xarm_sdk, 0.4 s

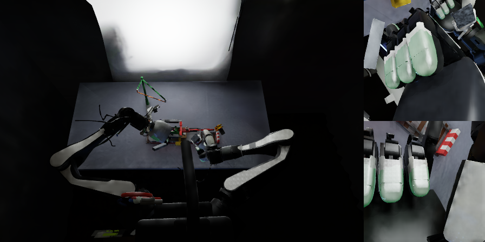R 339 -130 130, 95 -27 -13, 12 -6 99, 39, tips 30 98 69, 35 36 77, 15 70 -3, 30 67 -19, 44 66 -31. L 314 116 202, 33 10 -94, -37 -90 -22, 83, tips 2 -131 86, 3 -23 91, 16 -80 19, 36 -79 13, 54 -79 7. Camera -132 25 1203, 46 -3 -89, -1 -100 2
right.set_servo_cartesian([338.7, -130.0, 130.1, 97.7, -1.4, 74.1])
right.set_gripper_position(340)
right.move_thumb(29.5, 98.4, 69.5)
right.move_index(34.5, 36.3, 77.1)
right.move_middle(14.8, 69.7, -3.2)
right.move_ring(29.8, 66.9, -18.8)
right.move_little(43.9, 66.1, -31.4)
left.set_servo_cartesian([313.6, 116.0, 201.7, -166.7, -15.0, -26.0])
left.set_gripper_position(724)
left.move_thumb(1.7, -130.6, 85.9)
left.move_index(2.7, -22.6, 91.4)
left.move_middle(16.0, -79.5, 19.4)
left.move_ring(36.0, -78.9, 13.2)
left.move_little(54.0, -79.4, 7.2)

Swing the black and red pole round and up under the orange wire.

right.set_servo_cartesian([337.4, -131.7, 115.3, 91.2, 5.9, 79.9])
right.set_gripper_position(314)
right.move_thumb(29.5, 98.6, 69.5)
right.move_index(34.5, 36.1, 77.2)
left.set_servo_cartesian([313.7, 116.1, 201.6, -166.7, -15.1, -26.1])
left.set_gripper_position(771)
left.move_thumb(1.7, -130.5, 86.0)
left.move_index(2.7, -22.8, 91.4)
left.move_ring(35.9, -78.9, 13.2)
